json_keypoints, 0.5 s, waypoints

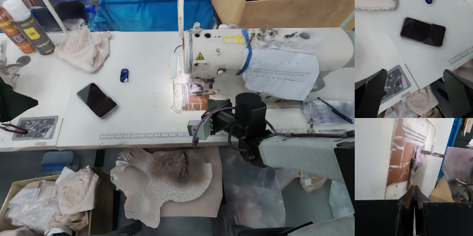R 412 -111 47, 69 54 -47, 44 20 88, 0. L 356 383 204, 71 -42 -57, -50 -87 2, 87. Camera 99 16 569, 44 -3 -90, -3 -100 1
{"right": {"points": [329.1, -176.2, 103.5, 408.1, -113.0, 38.2, 416.9, -109.1, 55.7]}, "left": {"points": [271.2, 433.4, 272.0, 329.6, 336.6, 205.2, 382.9, 429.1, 203.1]}}

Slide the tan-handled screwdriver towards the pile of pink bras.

{"right": {"points": [344.0, -179.7, 96.5, 423.6, -115.9, 32.6, 431.8, -111.5, 50.3]}, "left": {"points": [270.9, 433.2, 272.1, 329.2, 336.3, 205.2, 382.7, 428.9, 203.1]}}
